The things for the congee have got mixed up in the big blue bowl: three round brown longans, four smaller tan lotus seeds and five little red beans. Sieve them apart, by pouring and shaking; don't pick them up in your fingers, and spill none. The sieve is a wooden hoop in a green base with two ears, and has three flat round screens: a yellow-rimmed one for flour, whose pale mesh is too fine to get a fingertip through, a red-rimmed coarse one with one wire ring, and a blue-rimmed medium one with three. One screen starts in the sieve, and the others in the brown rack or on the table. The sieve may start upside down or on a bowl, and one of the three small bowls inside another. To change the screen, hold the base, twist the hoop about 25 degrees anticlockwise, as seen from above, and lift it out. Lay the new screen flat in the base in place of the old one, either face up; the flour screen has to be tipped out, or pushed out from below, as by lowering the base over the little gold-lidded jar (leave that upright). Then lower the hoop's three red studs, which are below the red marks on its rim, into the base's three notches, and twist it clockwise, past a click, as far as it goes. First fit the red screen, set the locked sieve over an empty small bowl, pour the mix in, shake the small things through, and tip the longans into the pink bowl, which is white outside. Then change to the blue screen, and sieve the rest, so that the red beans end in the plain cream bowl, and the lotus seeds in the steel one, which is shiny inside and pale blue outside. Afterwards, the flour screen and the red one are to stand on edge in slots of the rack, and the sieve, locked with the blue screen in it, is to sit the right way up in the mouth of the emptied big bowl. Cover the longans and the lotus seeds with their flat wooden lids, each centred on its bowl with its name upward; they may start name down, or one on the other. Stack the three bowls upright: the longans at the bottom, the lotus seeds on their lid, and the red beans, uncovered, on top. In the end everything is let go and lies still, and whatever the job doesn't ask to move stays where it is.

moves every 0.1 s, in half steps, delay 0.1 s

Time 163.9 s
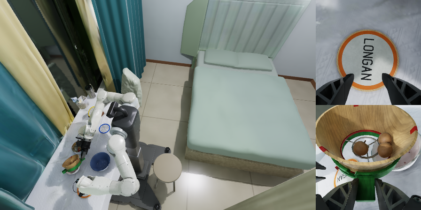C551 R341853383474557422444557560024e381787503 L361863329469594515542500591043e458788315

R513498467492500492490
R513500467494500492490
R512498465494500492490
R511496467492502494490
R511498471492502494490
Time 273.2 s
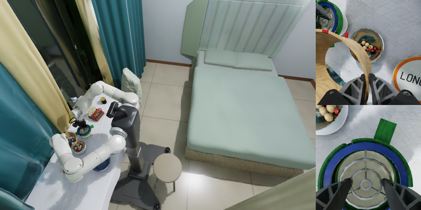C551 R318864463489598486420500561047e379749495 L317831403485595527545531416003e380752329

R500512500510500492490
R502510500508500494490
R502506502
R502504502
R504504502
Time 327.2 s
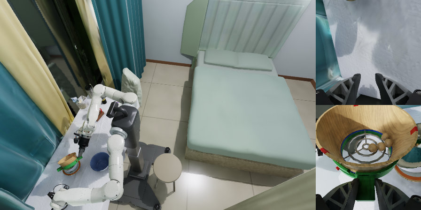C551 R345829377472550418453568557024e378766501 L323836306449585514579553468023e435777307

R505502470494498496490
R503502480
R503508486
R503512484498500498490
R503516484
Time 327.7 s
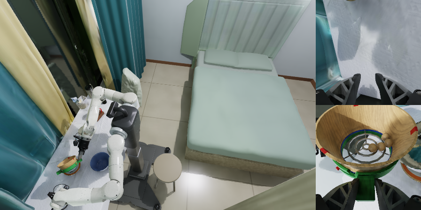C551 R346830372473548416455570555024e377769497 L323836306449585514579553468023e435777307

R503516486498498498490
R503514488
R504514490498498498490
R504512490e500518494
R502512492
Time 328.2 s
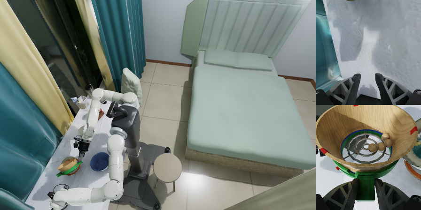C551 R346833369474547415455572553024e376772494 L323836306449585514579553468023e435777307

R504508490498500496490
R504508490
R504508492
R504506492
R504506492
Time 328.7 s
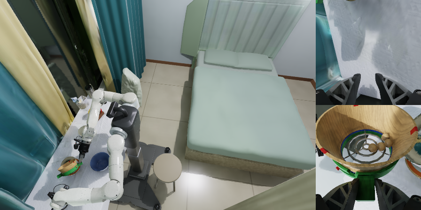C551 R346835367475546415456573553024e376775493 L323836306449585514579553468023e435777307

R504506494
R504508494498498498490
R502508494
R504510494
R504508494
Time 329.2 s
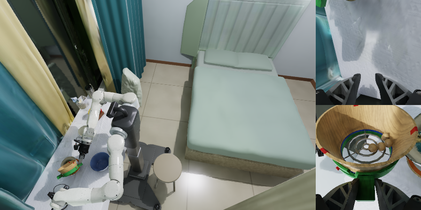C551 R346836366475545414457574552024e375776492 L323836306449585514579553468023e435777307

R506508494
R504508494
R504508494
R502506496
R502504498
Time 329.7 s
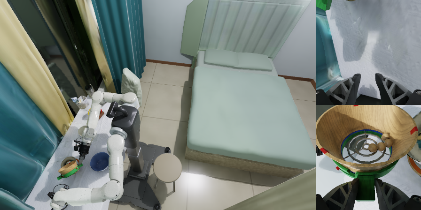C551 R347837365476546414457574552024e375777491 L323836306449585514579553468023e435777307

R502502498
R504502498
R504502498
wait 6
R500498500494500494490
R500496500488500491490
R494496504485500489490
R494494504487502489490
R492494504487502489490
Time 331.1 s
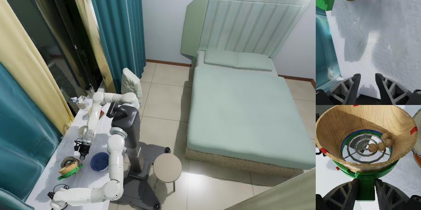C551 R347837364479540411461580545024e376780492 L323836306449585514579553468023e435777307

R494492504485500489490
R492496506487502487490
R492494504487502487490
R492492504487500489490
R492494506487500489490
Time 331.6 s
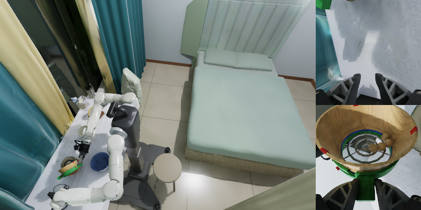C551 R347836365483531407470589535024e377785495 L323836306449585514579553468023e435777307

R490494506485502489490
R492496506485502489490
R492496508487502489490
R490494508487502489490
R490494508487500489490
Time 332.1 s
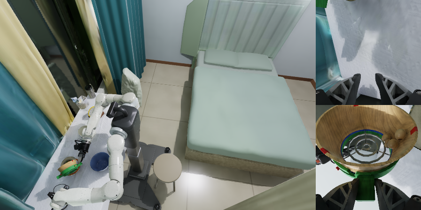C551 R346835366485522403479595524024e379789496 L323836306449585514579553468023e435777307

R490496508487500489490
R488494509485502489490
R488494509485502487490
R490496510487502487490
R490496510487502489490
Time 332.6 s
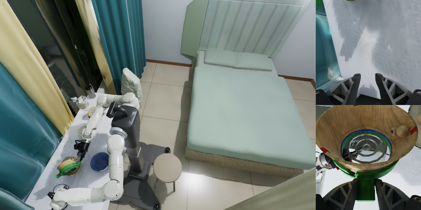C551 R344833367487511401489599513024e381794497 L323836306449585514579553468023e435777307

R490494510487500489490
R488494511487500489490
R486494511487502489490
R490496508488502491490
R492496506492500492490
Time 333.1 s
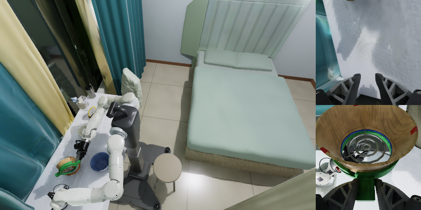C551 R343832369488501401499600501024e382798497 L323836306449585514579553468023e435777307

R492496506494500492490
R494492506492500494490
R496494506492500494490
R494496504494500494490
R494496504494500494490
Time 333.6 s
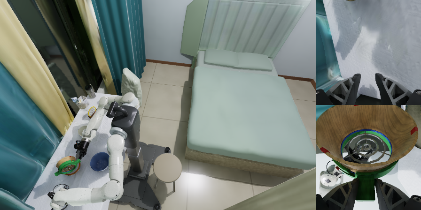C551 R342831371488496401504600495024e383800497 L323836306449585514579553468023e435777307

R494494504492500494490
R494494504492500492490
R494494502494500494490
R496494504494500494490
R496492504492500494490
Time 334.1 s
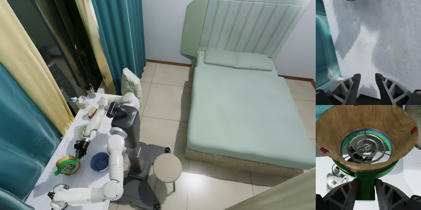C551 R341831372487491401509599490024e384802496 L323836306449585514579553468023e435777307

R494494504492500492490
R494494504494502494490
R498496502
R498496502
R498496502
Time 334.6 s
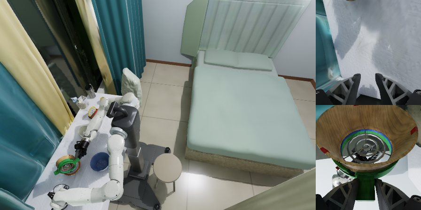C551 R340830372487487402513598485024e384803496 L323836306449585514579553468023e435777307

R498496502
R498496502
R496498502
R496498502
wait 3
R506496492510500510490
R515496483521500517490
R515490485517498515490
R517494485519496517490
R519498483525498523490
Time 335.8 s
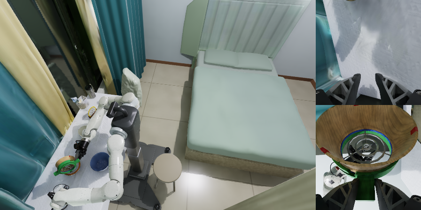C551 R342829370487497401504600496024e383799497 L323836306449585514579553468023e435777307

R515492485517498517490
R520496495515496519490
R522506501521492525490
R526504509519488527490
R521506517513488527490
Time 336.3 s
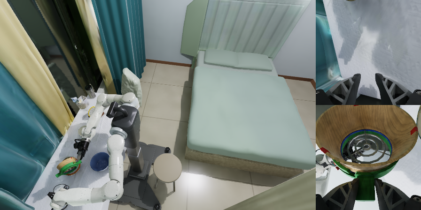C551 R347829368490511401484598513024e380791499 L323836306449585514579553468023e435777307

R517512519511490522490
R517510517511490520490
R517510519511488524490
R515508519509490522490
R515508519509490520490
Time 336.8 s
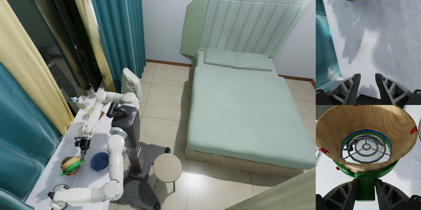C551 R351831372497520402463591519024e380785501 L323836306449585514579553468023e435777307

R519510519511488524490
R517510517511488522490
R517508519509488520490
R519510521511488524490
R515510519511490522490
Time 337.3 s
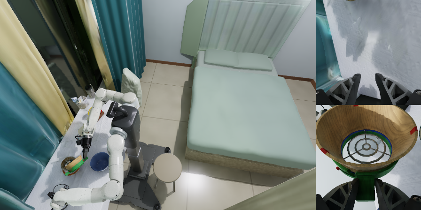C551 R356833377503528404444580522024e380780504 L323836306449585514579553468023e435777307

R517508519509490522490
R517510521511488524490
R517508519511490520490
R515508519509490520490e505484512
R517510521511488524490e505484512
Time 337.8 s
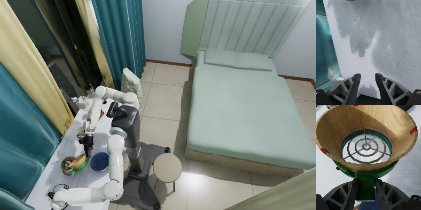C551 R360835381506537407428566522024e380773506 L323836306449585514579553468023e435777307

R515510517511490520490
R517508517509488522490
R517510521511488524490
R515508519509490520490
R515508519509488522490
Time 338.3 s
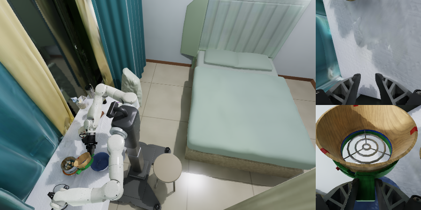C551 R365838386507547412415549519024e381769508 L323836306449585514579553468023e435777307

R517510521511488524490
R515506519509490522490
R515506517509490520490
R513508517509492518490
R513508515507492516490
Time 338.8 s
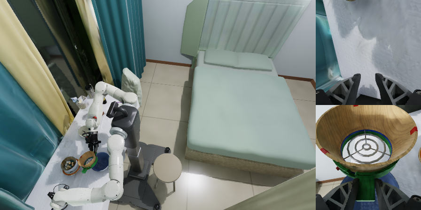C551 R368840390506555417406531513024e382763509 L323836306449585514579553468023e435777307

R511506514507492514490
R509506512507494514490
R509506512507494514490
R511506512505494512490
R509504512504494510490
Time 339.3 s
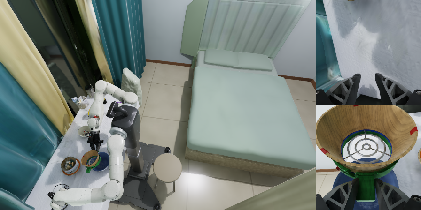C551 R371841393505560420402519508024e382760509 L323836306449585514579553468023e435777307

R506504510504496510490
R504504508504496510490
R504504508504496506490
R502504508504498506490
R504504506502498506490
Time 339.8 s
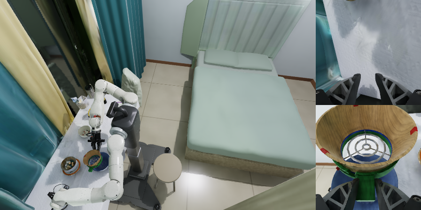C551 R373842395503563423401512505024e383757509 L323836306449585514579553468023e435777307

R506504506502496506490
R504502506502496508490
R504502506502496508490
R506502506502496506490
R504504506504498506490
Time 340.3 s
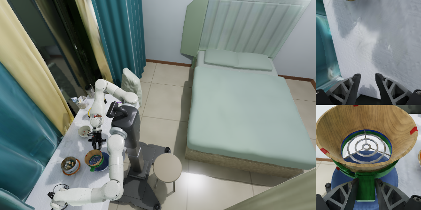C551 R374843397502565424400506502024e383756509 L323836306449585514579553468023e435777307

R502504506504498508490
R504504506502496508490
R506504508502496506490
R504502506502498506490
hold
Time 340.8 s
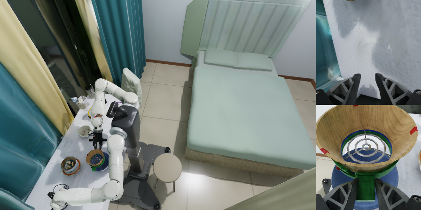C551 R375844398501567426400501500024e383755509 L323836306449585514579553468023e435777307

hold
hold
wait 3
R502512504502500500490
R502522506504498500490
R504528508506498498490
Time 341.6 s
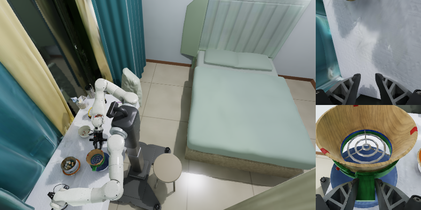C551 R375845399500568427400499499024e383754509 L323836306449585514579553468023e435777307

R502526508
R502524506504500500490
R502520504
R502518504504500500490
R502518504
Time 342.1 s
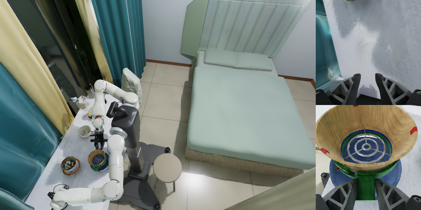C551 R376850400501571429400499499024e382756507 L323836306449585514579553468023e435777307

R502516504
R502514504
R500512502502500500490
R500510502
R500510502
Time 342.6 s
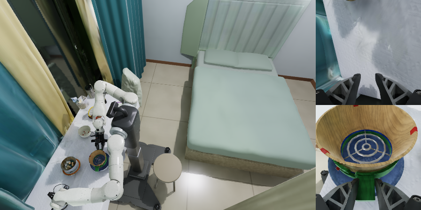C551 R376854401501572430400499499024e382757507 L323836306449585514579553468023e435777307

R502508500
R500508498
R500508498
R500508500
R502508498
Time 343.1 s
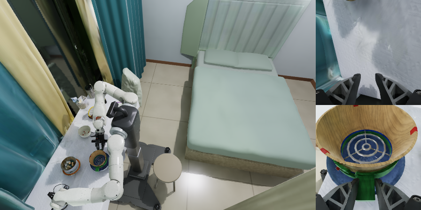C551 R376855402500572431400499499024e381758506 L323836306449585514579553468023e435777307

R502508498
R502506498
R500506498
R500506498
R500508500
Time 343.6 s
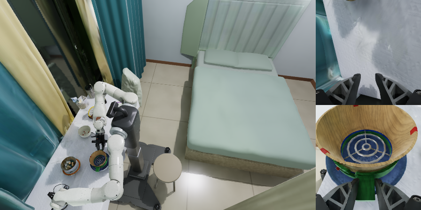C551 R376857402501572431400499499024e381759506 L323836306449585514579553468023e435777307

R500508500
R500510498
R500506498
R502504498
hold
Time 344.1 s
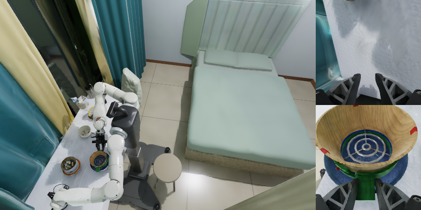C551 R376858402500572431400499499024e380760505 L323836306449585514579553468023e435777307

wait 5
R500500500502500500521
R500500500502500500521
R498500500500500500518
hold
hold
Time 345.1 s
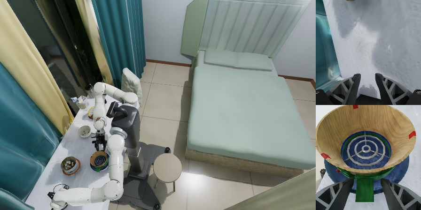C551 R376859401501572431400500499044e380760505 L323836306449585514579553468023e435777307

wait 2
R498492510
R499484520
R499480524
R499480524
R499486516
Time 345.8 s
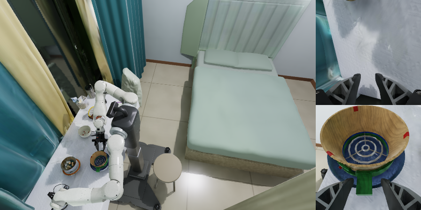C551 R376856405501572430400500499044e382758508 L323836306449585514579553468023e435777307

R499488516
R501484520
R499480524
R499480524
R499488518
